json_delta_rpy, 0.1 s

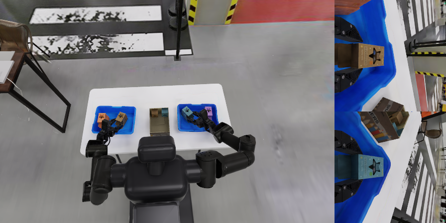R 511 -262 80, 69 51 -50, 59 -80 0, 52. L 482 297 79, 79 -35 -50, -40 -92 0, 54. Camera -140 -38 1397, 46 -3 -89, -5 -100 1

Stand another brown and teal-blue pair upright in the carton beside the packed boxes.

{"right": {"rotation": {"roll": 0.1, "pitch": 0.1, "yaw": 0.0}, "grip": 0.43}, "left": {"position": {"x": -0.1, "y": -1.6, "z": 0.1}, "rotation": {"roll": 0.0, "pitch": 0.0, "yaw": -0.3}, "grip": 0.45}}
